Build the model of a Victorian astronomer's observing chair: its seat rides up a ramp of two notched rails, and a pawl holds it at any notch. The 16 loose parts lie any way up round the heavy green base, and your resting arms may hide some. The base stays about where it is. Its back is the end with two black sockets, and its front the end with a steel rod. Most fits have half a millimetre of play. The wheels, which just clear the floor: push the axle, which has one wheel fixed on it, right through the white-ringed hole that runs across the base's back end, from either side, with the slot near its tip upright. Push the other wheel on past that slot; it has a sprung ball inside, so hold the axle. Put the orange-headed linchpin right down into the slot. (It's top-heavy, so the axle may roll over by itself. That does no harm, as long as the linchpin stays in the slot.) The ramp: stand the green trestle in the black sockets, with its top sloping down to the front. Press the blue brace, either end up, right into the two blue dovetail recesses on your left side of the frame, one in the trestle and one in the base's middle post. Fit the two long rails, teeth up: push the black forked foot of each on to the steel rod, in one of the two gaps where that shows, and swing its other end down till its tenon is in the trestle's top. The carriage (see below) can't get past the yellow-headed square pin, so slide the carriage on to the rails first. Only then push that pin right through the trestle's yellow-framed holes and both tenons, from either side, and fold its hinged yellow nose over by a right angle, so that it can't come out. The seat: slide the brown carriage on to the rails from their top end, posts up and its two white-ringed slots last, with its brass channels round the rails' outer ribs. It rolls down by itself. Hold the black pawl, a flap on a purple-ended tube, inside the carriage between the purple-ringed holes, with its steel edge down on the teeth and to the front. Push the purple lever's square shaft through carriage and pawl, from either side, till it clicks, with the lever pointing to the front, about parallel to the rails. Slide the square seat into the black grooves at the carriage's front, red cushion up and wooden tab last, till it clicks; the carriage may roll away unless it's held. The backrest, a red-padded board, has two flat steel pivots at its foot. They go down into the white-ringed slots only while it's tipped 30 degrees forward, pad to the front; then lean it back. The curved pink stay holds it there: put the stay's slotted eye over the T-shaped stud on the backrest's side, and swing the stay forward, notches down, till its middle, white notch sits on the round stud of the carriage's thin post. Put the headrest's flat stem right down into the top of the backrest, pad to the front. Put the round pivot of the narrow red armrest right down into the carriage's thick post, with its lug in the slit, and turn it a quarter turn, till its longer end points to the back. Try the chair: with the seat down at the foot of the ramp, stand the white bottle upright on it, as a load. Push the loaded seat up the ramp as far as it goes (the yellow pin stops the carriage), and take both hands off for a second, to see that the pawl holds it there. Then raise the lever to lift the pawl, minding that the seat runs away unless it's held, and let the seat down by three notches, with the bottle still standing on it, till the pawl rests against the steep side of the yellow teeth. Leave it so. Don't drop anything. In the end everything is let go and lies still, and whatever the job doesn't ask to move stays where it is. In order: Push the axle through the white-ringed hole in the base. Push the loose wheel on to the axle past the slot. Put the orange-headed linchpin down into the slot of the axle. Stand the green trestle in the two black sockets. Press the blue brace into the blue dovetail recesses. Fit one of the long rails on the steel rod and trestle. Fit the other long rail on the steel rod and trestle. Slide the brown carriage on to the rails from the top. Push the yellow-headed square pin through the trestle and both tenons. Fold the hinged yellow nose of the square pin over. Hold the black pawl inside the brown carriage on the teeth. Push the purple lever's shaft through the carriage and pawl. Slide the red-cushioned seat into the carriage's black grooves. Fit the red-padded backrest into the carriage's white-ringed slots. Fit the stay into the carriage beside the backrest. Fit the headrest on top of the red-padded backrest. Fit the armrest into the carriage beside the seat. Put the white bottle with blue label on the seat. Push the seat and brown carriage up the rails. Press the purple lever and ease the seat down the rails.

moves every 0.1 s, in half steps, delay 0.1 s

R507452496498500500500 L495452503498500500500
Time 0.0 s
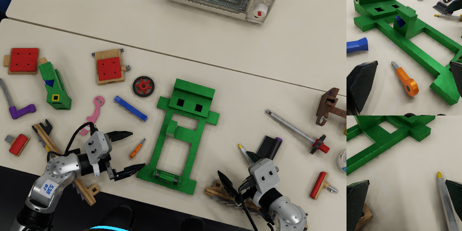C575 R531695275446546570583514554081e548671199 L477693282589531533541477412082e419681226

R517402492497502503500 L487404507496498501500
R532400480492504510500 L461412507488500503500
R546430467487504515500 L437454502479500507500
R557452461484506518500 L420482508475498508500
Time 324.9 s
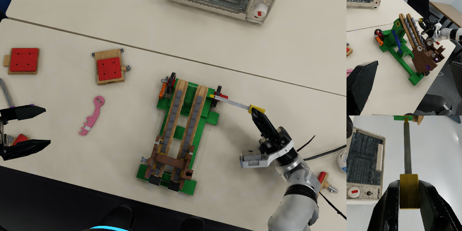C575 R539672301441471575490410457017e549655238 L440648285593525528537454419081e401650233

hold
hold
hold
hold
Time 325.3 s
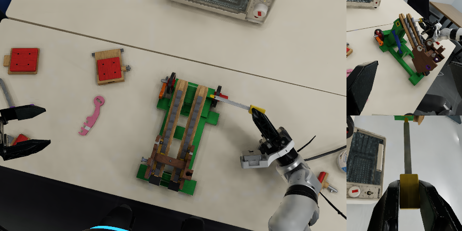C575 R539672301441471575489410457017e549655238 L440648285593525528537454419081e401650233

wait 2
R496498501503498497490
R492500500503496497490
R494500499503496497490
R494500499
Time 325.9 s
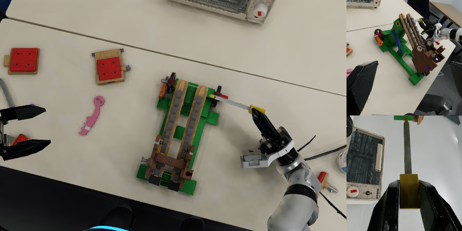C575 R539672301440471574489411456017e548656238 L440648285593525528537454419081e401650233

hold
hold
R495504497
R493508495498496498490
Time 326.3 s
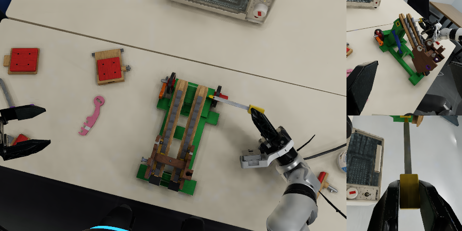C575 R538672301439470574489411455017e548656238 L440648285593525528537454419081e401650233

R495506495
R495506497
R498504498
hold
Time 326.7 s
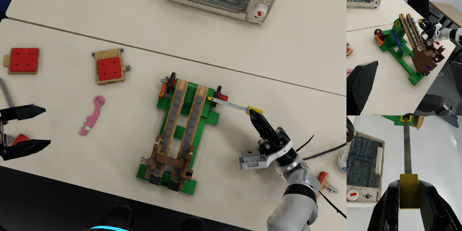C575 R538672300438471573489411456017e548656238 L440648285593525528537454419081e401650233

hold
R498504498
R496504499
hold
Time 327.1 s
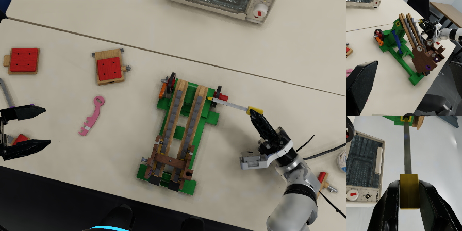C575 R538672300438471573489411456017e548656238 L440648285593525528537454419081e401650233

hold
hold
hold
R498502500
R496502501
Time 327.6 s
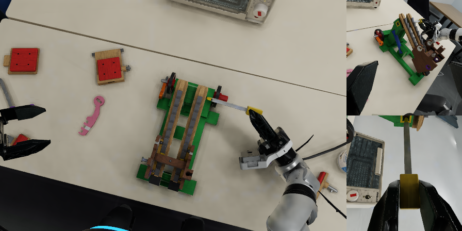C575 R537673300438471573489411456017e548656238 L440648285593525528537454419081e401650233

R494502501
R494500501
R494498501
R493498504
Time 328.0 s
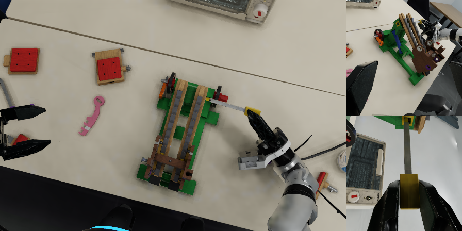C575 R537673300438472573489411456017e549655238 L440648285593525528537454419081e401650233

R493498504
R495498503
R495498503
R497498503
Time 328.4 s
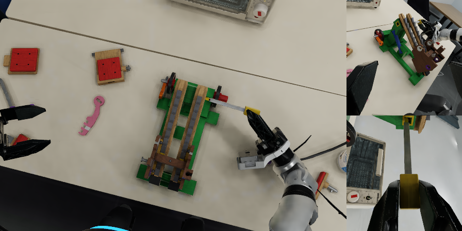C575 R536673300438472573488411456017e549655238 L440648285593525528537454419081e401650233

R497498503
R497498503
R495498503
R494498501
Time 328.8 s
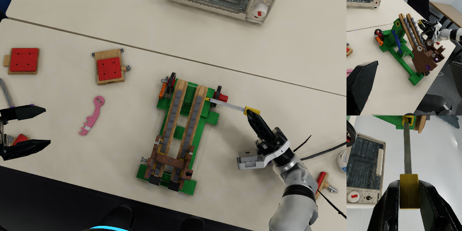C575 R536673300438472573489411456017e549655238 L440648285593525528537454419081e401650233

R494498501
R495498503
R497498503
R497498503
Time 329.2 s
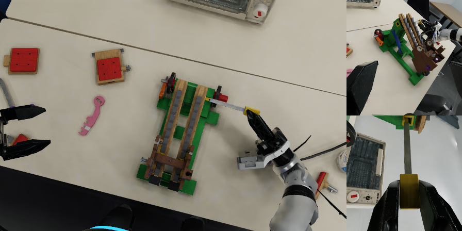C575 R536673300438472573488411456017e549655238 L440648285593525528537454419081e401650233

R497498503
R497498503
R497498503
R497498503
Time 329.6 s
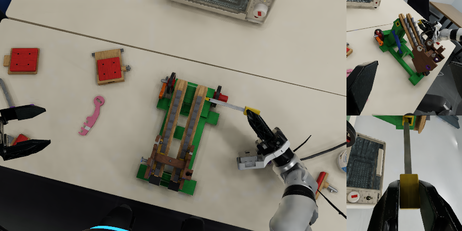C575 R536673300438472574489411456017e549655238 L440648285593525528537454419081e401650233

R497498503
R496498501
R496498501
R496498501
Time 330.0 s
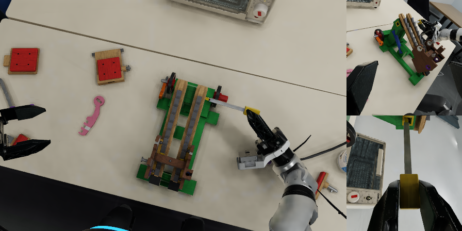C575 R536673300438472573489411456017e549655238 L440648285593525528537454419081e401650233

R497498503
R497498503
R497498503
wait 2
R498496502
R499492504
R501494504
R500494502
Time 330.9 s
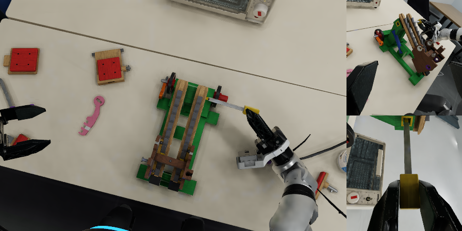C575 R536673301438472573489411457017e549655238 L440648285593525528537454419081e401650233

R502496502
R502496502
R502496502
R502496502
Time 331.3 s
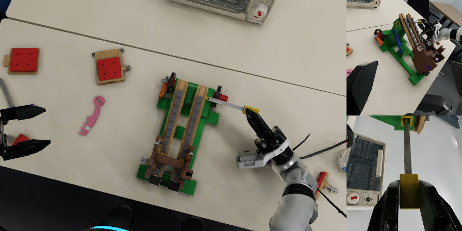C575 R536673301438472573489410457017e549655238 L440648285593525528537454419081e401650233

R502496500
R502496500
R502496502
R502496502
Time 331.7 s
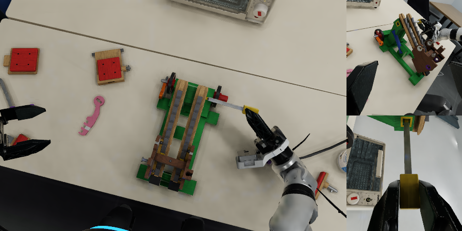C575 R536673301438472573490410457017e549655238 L440648285593525528537454419081e401650233

R504496501
R502496500
R502496500
R502496502
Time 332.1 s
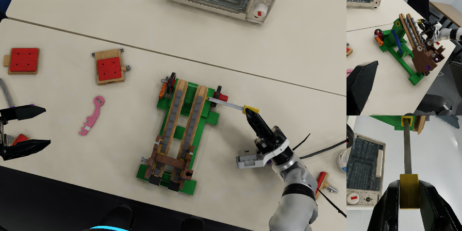C575 R536673301438472573490410457017e549655238 L440648285593525528537454419081e401650233

R504496501
R504496501
R502496500
R502496502
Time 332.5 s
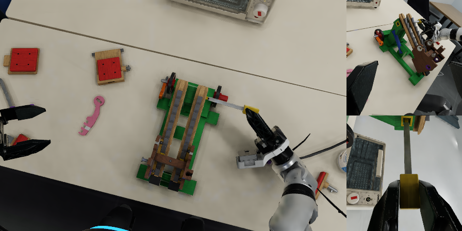C575 R536673301438472573489410457017e549655238 L440648285593525528537454419081e401650233

R502496502
R502496502
R502496500
R502496500
R502496500
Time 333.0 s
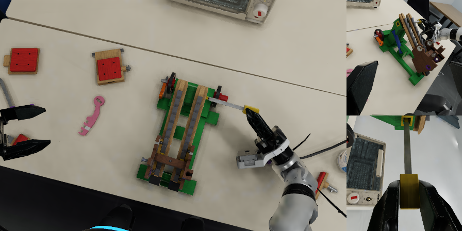C575 R536673301438472573489410457017e549655238 L440648285593525528537454419081e401650233

R502496502
R502496502
R506494501
R506494501
R506494499
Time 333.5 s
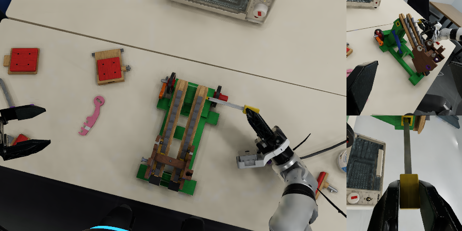C575 R536672301438472573489410457017e549655238 L440648285593525528537454419081e401650233

R504496499
R502496500
R502496500
hold
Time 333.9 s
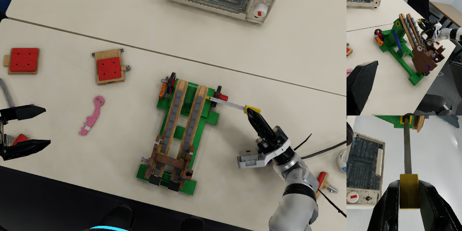C575 R536672301438472573489411457017e549655238 L440648285593525528537454419081e401650233

hold
R502496500
R504496501
hold
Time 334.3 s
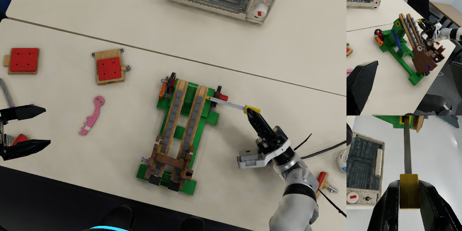C575 R536672301438472573489411456017e549655238 L440648285593525528537454419081e401650233

hold
hold
hold
hold
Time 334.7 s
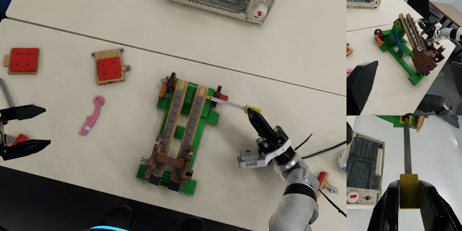C575 R537672301438472573489411457017e549655238 L440648285593525528537454419081e401650233

hold
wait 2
R494500499
R492502500
R488502501
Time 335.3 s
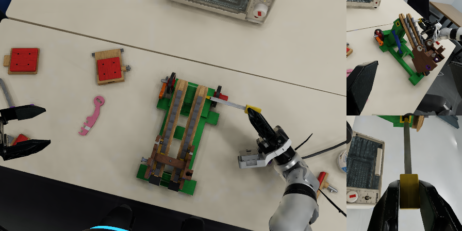C575 R536672301438472573489411456017e549654238 L440648285593525528537454419081e401650233

R493502504
R491500504
R493500504
R490500502
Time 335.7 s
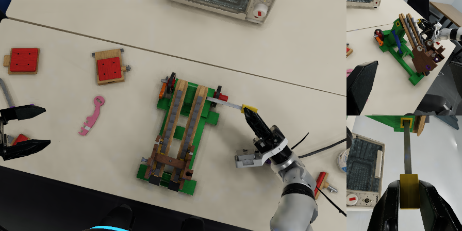C575 R534672301437472573489411456017e549654238 L440648285593525528537454419081e401650233

R493500504
R495500503
hold
hold
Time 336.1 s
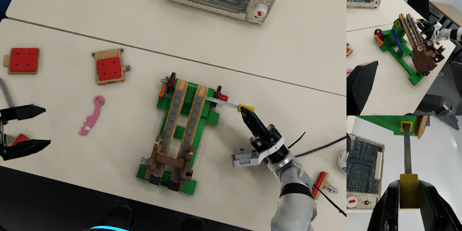C575 R533672302438472573489411456017e549654238 L440648285593525528537454419081e401650233

hold
hold
hold
hold
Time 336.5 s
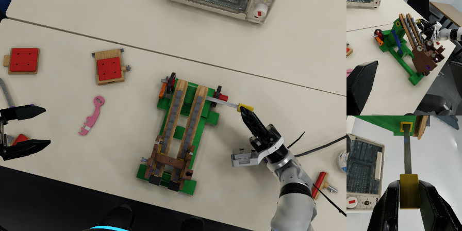C575 R533672302438472573489411456017e549654238 L440648285593525528537454419081e401650233

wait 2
R496498501504502499490
R491498504506502499490
R487500505
R485500505
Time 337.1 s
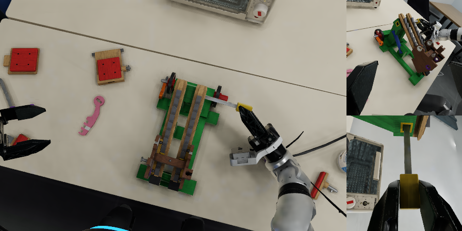C575 R532672302438470573488412454017e549654238 L440648285593525528537454419081e401650233

R483502506
R484502504
R484498504
R483498506
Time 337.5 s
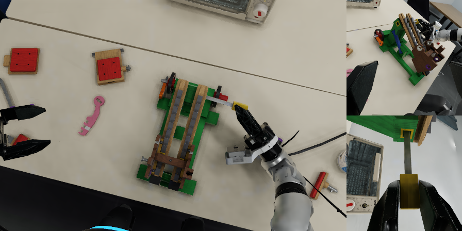C575 R529672303439470573488412454017e549654238 L440648285593525528537454419081e401650233

R483498506
R481500508
R481500506e500508498
R477500507e498510498
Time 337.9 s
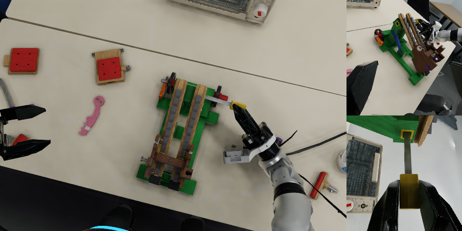C575 R529672303440470574487412453018e550654238 L440648285593525528537454419081e401650233

R500500500500500500490
R500500500
hold
R496502499
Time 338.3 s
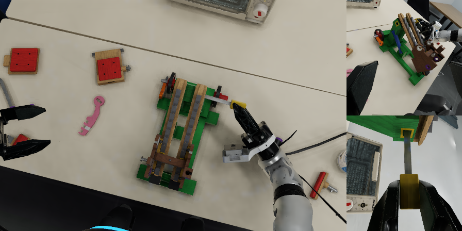C575 R529672304440469574487412454017e550654237 L440648285593525528537454419081e401650233

R496502499
R490502502
R485500505500494498490
R481500508499494496490
R476500512499492494490
R474500512499492496490
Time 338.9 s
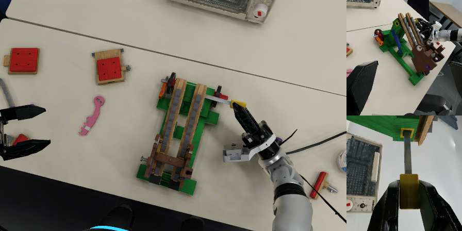C575 R529671304439470573487413453017e550654237 L440648285593525528537454419081e401650233

R470500511499492496490
R465502510498494498490
R463502510498494498490
R463502508498494500490
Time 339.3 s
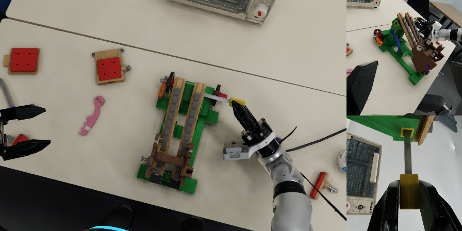C575 R528671305439471573485413453017e549654238 L440648285593525528537454419081e401650233

R463502508498494500490
R500500500500500500490
R500500500
R494502499
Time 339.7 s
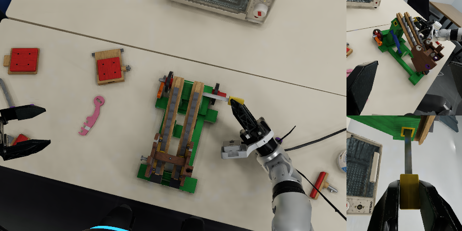C575 R528671306439471574484413453017e549654238 L440648285593525528537454419081e401650233

R492502500
R490502500
R491500504500492498490
R494500508498486498490
R518500500497488497490
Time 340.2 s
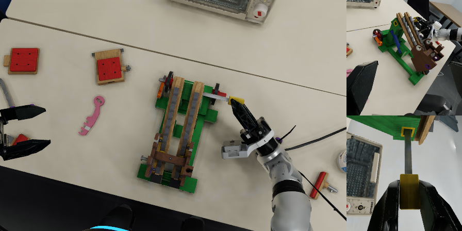C575 R528671306437471572486413453017e548655239 L440648285593525528537454419081e401650233

R539502491497492497490
R550500487
R555496488503502495490
R539494491505506493490
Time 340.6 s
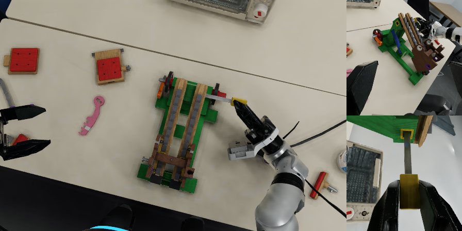C575 R530672305433472568491411455018e543658243 L440648285593525528537454419081e401650233

R525494494505508493490
R500496498
R485500499
R480500500e535480476
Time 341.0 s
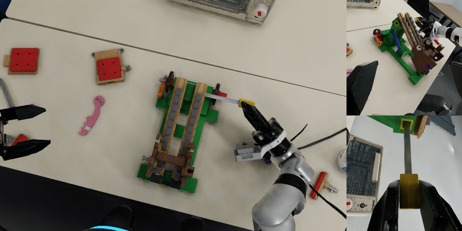C575 R533671304435472570486413453017e544658242 L440648285593525528537454419081e401650233

R474500502
R472502502
R478504501
R487504499
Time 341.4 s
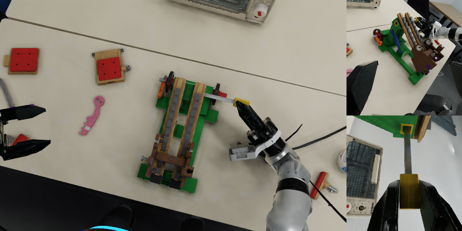C575 R530671305435472571486413453017e548655239 L440648285593525528537454419081e401650233

R494504499
R496504499
R495504497
R495504497
R498504498
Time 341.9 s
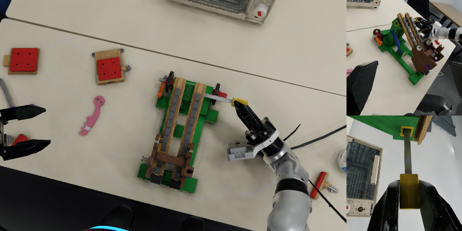C575 R530671305435472571486413453017e548655239 L440648285593525528537454419081e401650233

R498504498
R496504499
R496504499
R496504499
R495504497
R495502497
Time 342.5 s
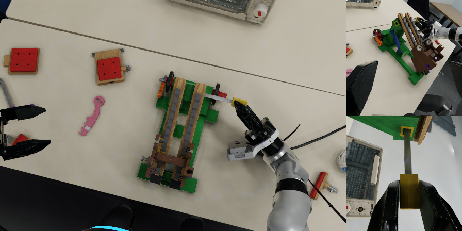C575 R530671305435472571486413453017e548655239 L440648285593525528537454419081e401650233

R495502497
R498504498
R498504498
R496504499
